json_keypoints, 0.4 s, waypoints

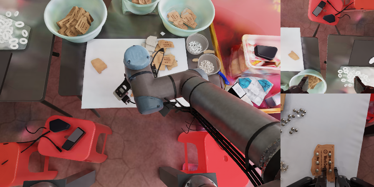R 432 -62 38, 0 0 -100, -99 -16 0, 15. L 374 373 418, 45 2 -89, -2 100 1, 87. Camera 178 -44 768, 32 -5 -95, -3 -100 4
{"right": {"points": [431.8, -62.0, 158.3, 449.4, -59.1, 38.3, 414.3, -64.7, 38.3]}, "left": {"points": [319.6, 370.4, 524.9, 372.7, 426.5, 418.5, 375.0, 319.3, 417.2]}}

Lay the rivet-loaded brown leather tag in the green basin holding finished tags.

{"right": {"points": [431.5, -62.1, 170.5, 449.3, -59.1, 50.6, 414.3, -64.7, 50.5]}, "left": {"points": [319.6, 370.4, 524.9, 372.7, 426.6, 418.6, 375.0, 319.3, 417.3]}}
